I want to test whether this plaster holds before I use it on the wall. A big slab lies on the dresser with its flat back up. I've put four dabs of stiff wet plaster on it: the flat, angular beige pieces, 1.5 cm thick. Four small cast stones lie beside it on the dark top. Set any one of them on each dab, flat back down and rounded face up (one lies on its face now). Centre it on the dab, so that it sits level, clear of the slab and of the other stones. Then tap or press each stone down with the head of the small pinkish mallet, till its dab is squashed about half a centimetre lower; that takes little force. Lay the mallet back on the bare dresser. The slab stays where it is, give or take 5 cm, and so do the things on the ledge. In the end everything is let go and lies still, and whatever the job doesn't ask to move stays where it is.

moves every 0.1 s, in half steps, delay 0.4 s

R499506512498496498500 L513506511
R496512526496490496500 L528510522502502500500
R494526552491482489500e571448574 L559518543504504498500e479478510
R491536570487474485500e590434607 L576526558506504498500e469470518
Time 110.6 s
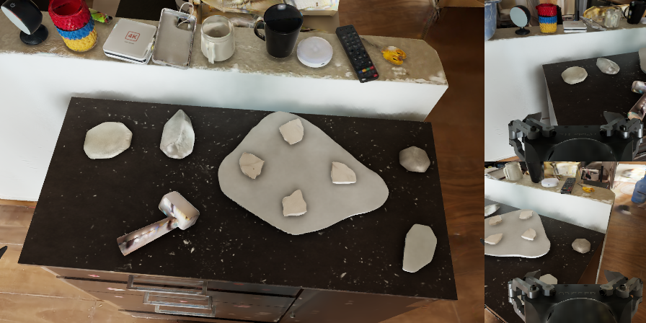C563 R615678313462559571589504545103e625638174 L390676305528558577594498467102e399644164

R487548589483466481500 L594538561504508500500
R490552602482462479500 L599536566504508498500
R488552609480462478500 L605530570e441486560
R490552612482462479500 L603530570500502500500e430470577
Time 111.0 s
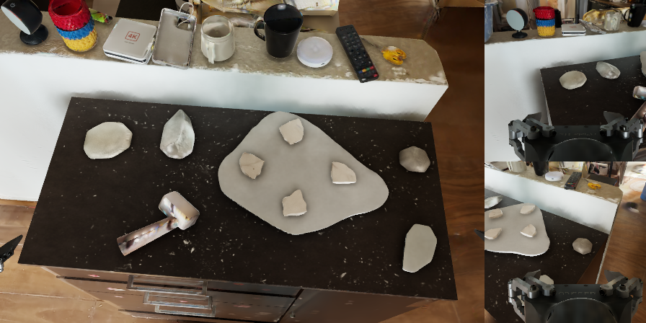C563 R613682322458566562583501555103e636633188 L398679314528555579594499467102e395643168

R492546600483468483500 L605536564492498501500
R495540590485472485500 L606532562488494501500
R499528564491480487500 L608528562482490505500e419456672
R499520542493488491500 L606528562475488506500e425418721
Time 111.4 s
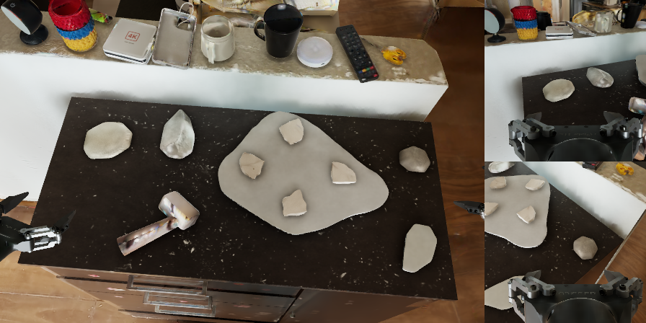C563 R611693343455580539564499577103e649626222 L417686329529554579594500465102e384640182

R503512516496496498500 L608526562469484508500
R502504506 L600524562465476509500
R504504500 L588522563465476511500
R502504500e500490502 L581516564469478512500
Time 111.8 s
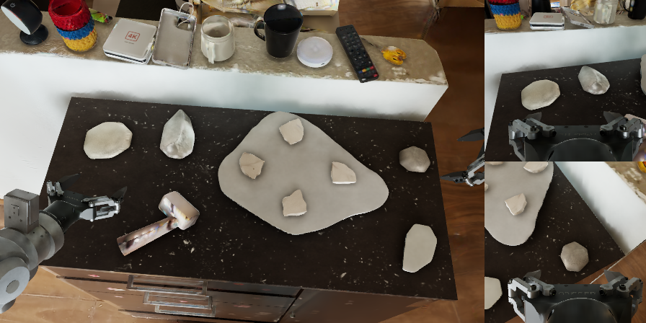C563 R609699357457587526551500586103e650625247 L441694344520567571597496477102e372627223

Re500490502 L556510554479482508500
L539506543486486505500
L514504523492490503500
L503498514
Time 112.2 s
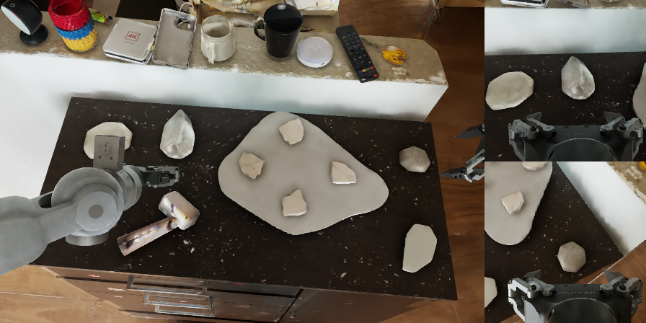C563 R609700357457586525551500586103e650624249 L458698353506583555600498493102e376610264

L496500502
L500500500
hold
hold
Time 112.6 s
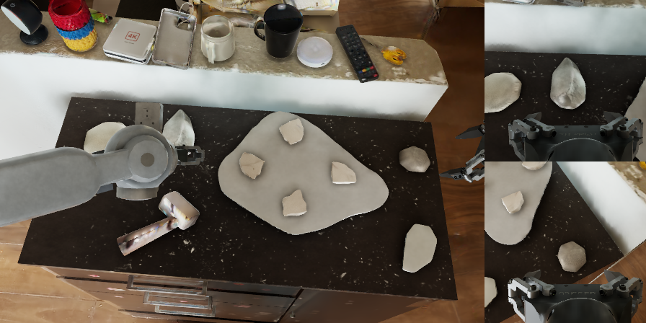C563 R609700357457587525551500586103e650624250 L463699359500587550600500499102e386603281

hold
R487508509500494500485
R473516516500488500485
R458528523498482500489
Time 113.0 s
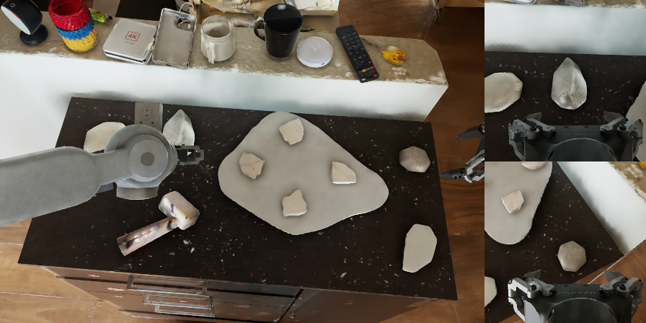C563 R610700357457587526551500586103e649623250 L463699359500587550600501499102e386603281

R456538527498480500500
R467538518498486500500
R483536509498492498500
R494536504
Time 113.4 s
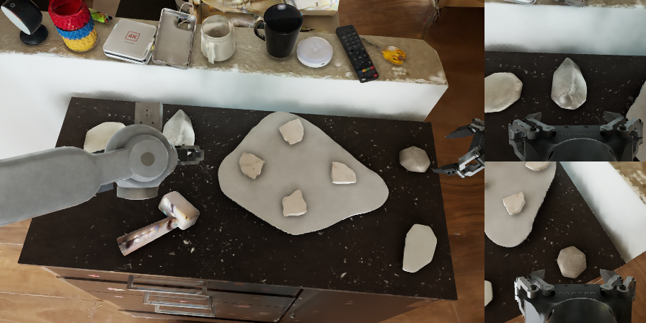C563 R605702361455586523544499590089e648623255 L463699359500587550600501499102e386603281

R496536500
R498536496
R498536498e495492514
R498524498498500500460e495490510
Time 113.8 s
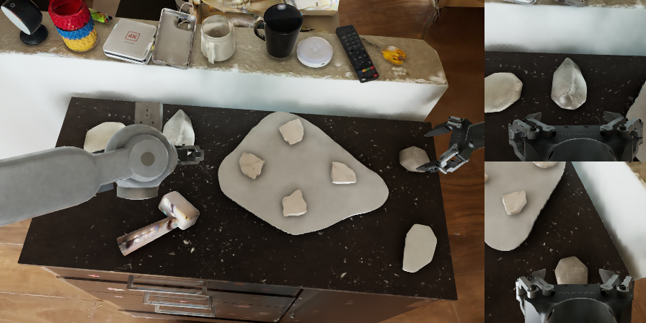C563 R599708364454587519537499593089e646623263 L463699359500587550600501499102e386603281

R502508496498500500460
R502498500500500500460
R500500498500500500460
R500500498500500500460
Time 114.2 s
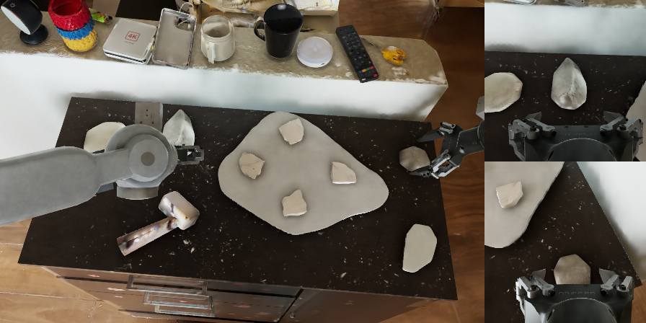C563 R599715364454587518537500593078e645623265 L463699359500587550600501499102e386603281

R500500498500500500460
R502484500
R502468500
R500446502
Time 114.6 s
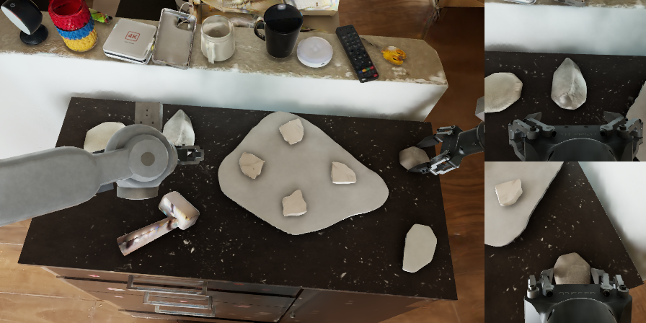C563 R599715364454587518537500593063e645623265 L463699359500587550600501499102e386603281

R498432502
R498438504
R500452504
R500476502
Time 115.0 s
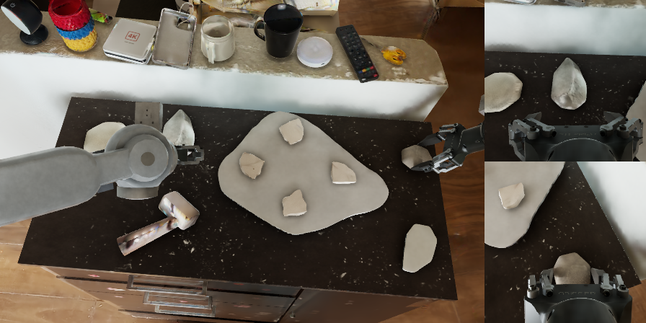C563 R599709363454587518537501593063e646622264 L463699359500587550600501499102e386603281

R500490502
hold
hold
R484496495500496500490
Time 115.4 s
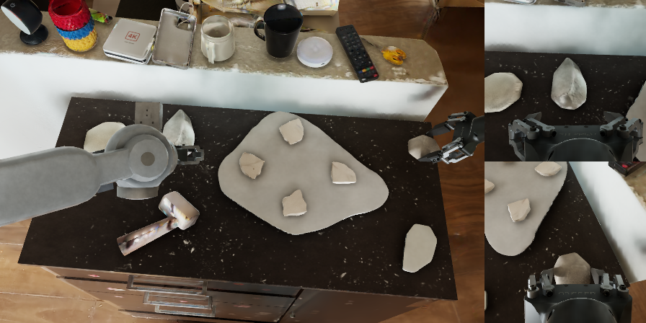C563 R599700364454587518537500593063e646620263 L463699359500587550600501499102e386603281

R469494490500492500490
R437488479500482500490
R412484471500476500490
R388478466500472500490
R381476461500468500490
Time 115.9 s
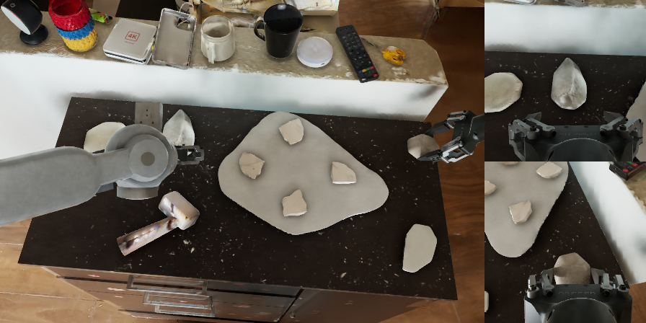C563 R595699362453587516533500594063e646620264 L463699359500587550600501499102e386603281

R377476461500466500490
R379478461500468500490
R400490466500474500490
R422500472500480502490
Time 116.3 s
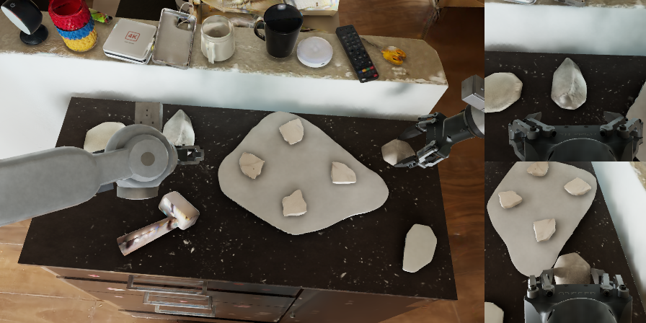C563 R573695355451587506514501599063e644618269 L463699359500587550600501499102e386603281

R457520485500490502490
R481536493e493498514
R494544496e495500510
R498544496
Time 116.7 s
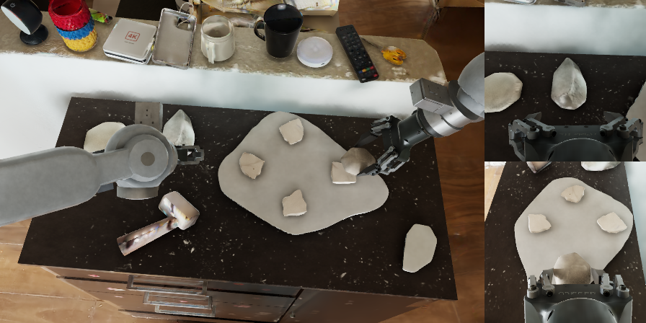C563 R556693350450587499498500600063e641617275 L463699359500587550600501499102e386603281

R498526498
R500512498
hold
hold
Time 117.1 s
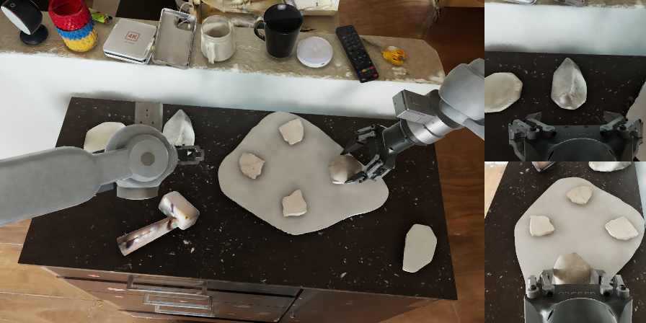C563 R554700349450586498497500600063e639617277 L463699359500587550600501499102e386603281

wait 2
R500504500
R500506500
R500506500
R500506498
R500506498
R500508498
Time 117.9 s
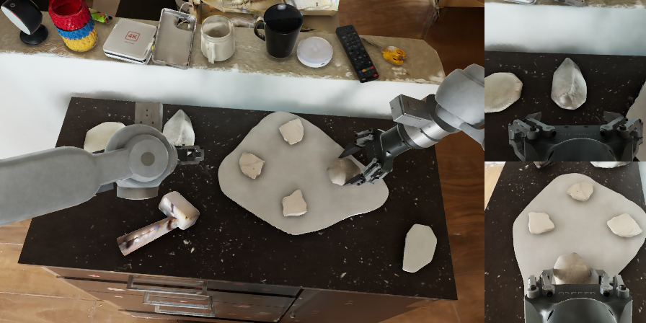C563 R554702349450586498497500600063e639617277 L463699359500587550600501499102e386603281

R500508498
R500508498
R500506500
R500506500
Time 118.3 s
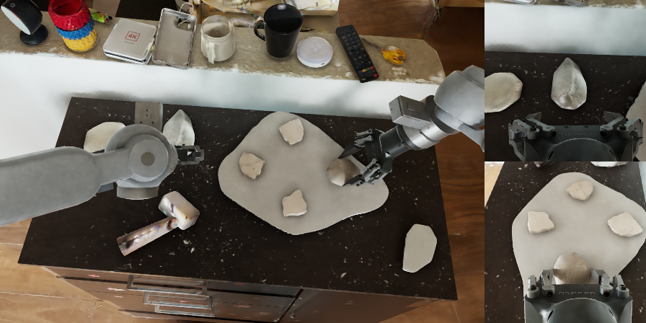C563 R554703349450586498497500600063e639618278 L463699359500587550600501499102e386603281

R500508500
R500500500
R500500500
hold
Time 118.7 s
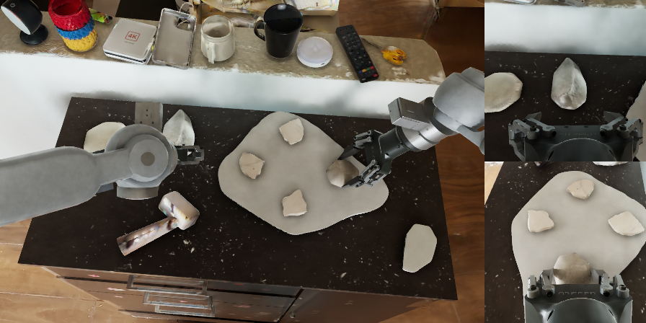C563 R554704349450586498497500600063e639618278 L463699359500587550600501499102e386603281

hold
hold
R500500498500500500520 L498508520
R500500498500500500520 L497514540
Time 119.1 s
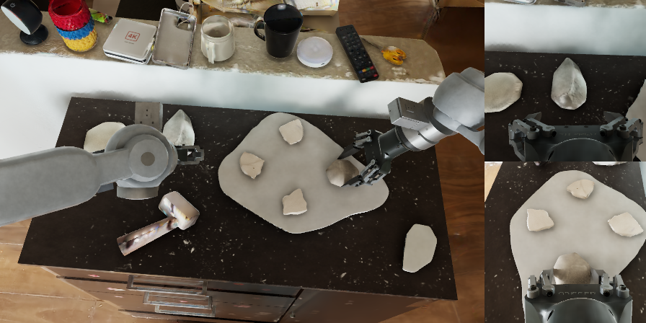C563 R553704349450586498497500600063e639618278 L463699359500587550600501499102e387603282

R500500500500500500517 L495522566
R502500500500500500506 L494528584
L493532572
L492532552
L496534526e507522513
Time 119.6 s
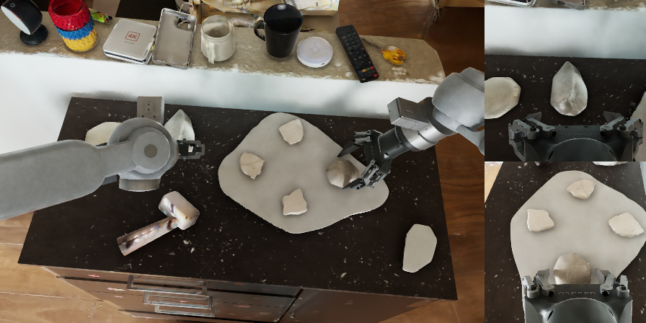C563 R553704349450586498496500600081e639618278 L464702368501587550600500498102e390605286

L495536512e501522508
R502480500 L498538504
R504460500 L500536504
R516432495504494496520 L498524500500502500460
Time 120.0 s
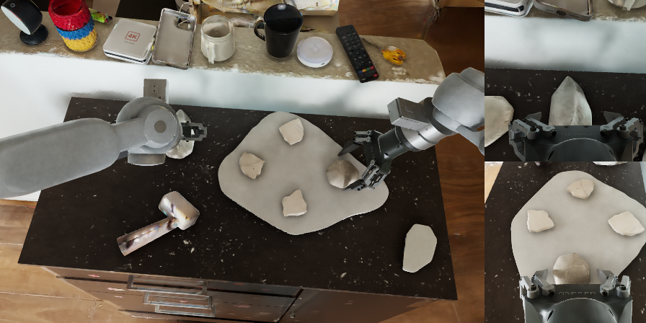C563 R553704349450586498496500600082e639618278 L463708377500586550600501499102e393607291

R525416486509486493520 L498508500500502500460
R540446471515472483514 L498500500500500498460
R552484454520458473505 L498502500500500498460
R555506440520454471500 L498502500500500500460
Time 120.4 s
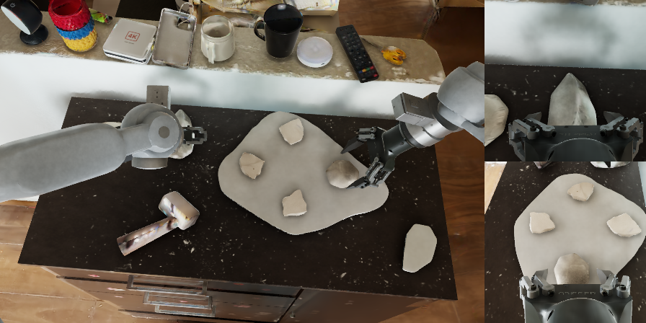C563 R557695347452588497493500600092e640615275 L463714378500586550600500498084e394611292

R551510442520452473500 L498502498500500500460
R549512441518452471500e515486457
R549512441518454471500e516488453
R549512441520454471500 L498486500
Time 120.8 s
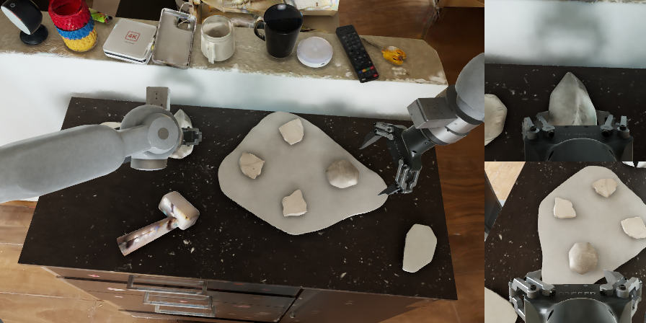C563 R567692340468595498468491594101e643612269 L463714378501586550600500498076e394611292

R549512439520454473500 L498470500
R547512439518452473500 L500444502
R547514439518454473500 L504426502
R538514445516460477500 L506432504
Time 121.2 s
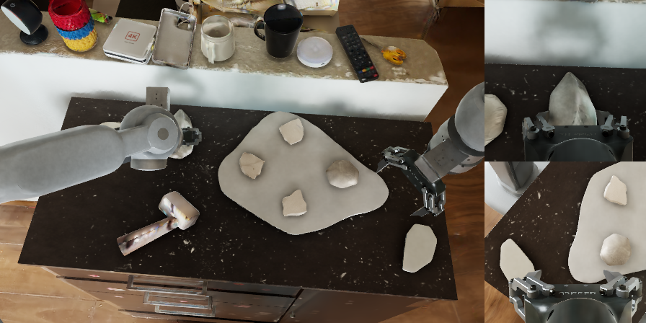C563 R581695328492599507432489573101e647613257 L462713377501587550600500499076e393609291

R532512450513466481500 L506448504
R521508465509478487500 L504472502
R510506475505486492500 L504484502
R505502490502492496500 L502492500
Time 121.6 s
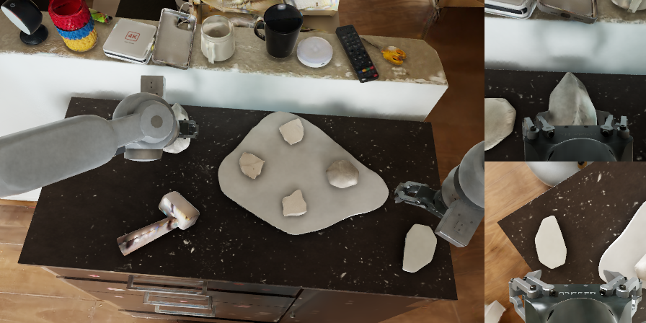C563 R590697319506598518413496550101e650619245 L462703378501587550600500499076e392607289

R498502494 L502492500
L502492502
L504492502
L502494502
